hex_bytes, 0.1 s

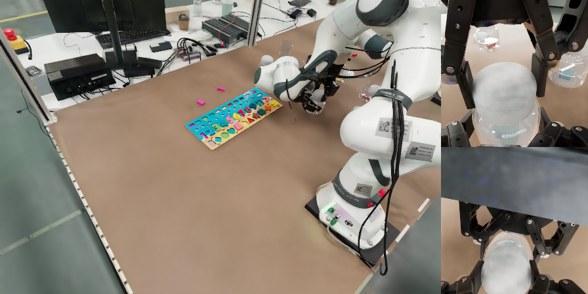R 502 686 939, 0 100 0, -32 0 95, 61. L 508 735 940, 90 42 10, 11 0 -99, 77. Camera 775, 6 75 66, 100 -8 0

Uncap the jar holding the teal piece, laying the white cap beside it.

7FF7FF7ED7FD7FC5B6C18800800800800800800963
